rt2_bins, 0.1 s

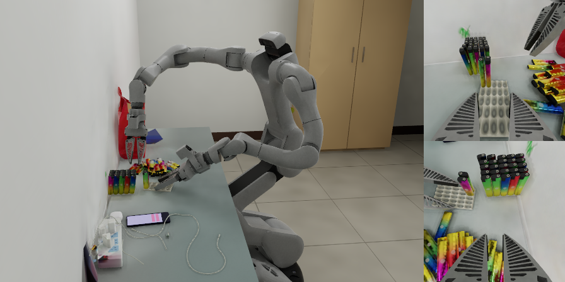R 440 -179 72, 18 28 -94, 89 -45 3, 31. L 383 -11 20, 72 -45 -52, -53 -85 0, 65. Base. Camera 910 1592 826, -41 -85 -34, -90 44 0

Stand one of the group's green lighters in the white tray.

0 128 127 121 127 129 117 187 128 128 128 128 128 128 125 128 128 128
